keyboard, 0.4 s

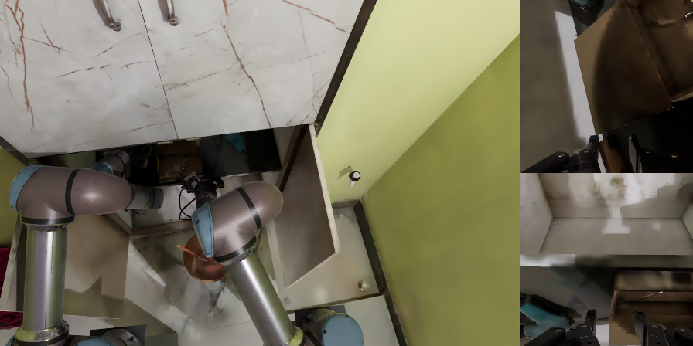R -128 1340 544, -15 61 78, -98 0 -19, 44. L -374 1323 687, 23 59 77, -17 81 -57, 35. Camera 2183, 6 92 39, 100 -7 0

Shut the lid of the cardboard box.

R> d1 r1 x1 L> r1
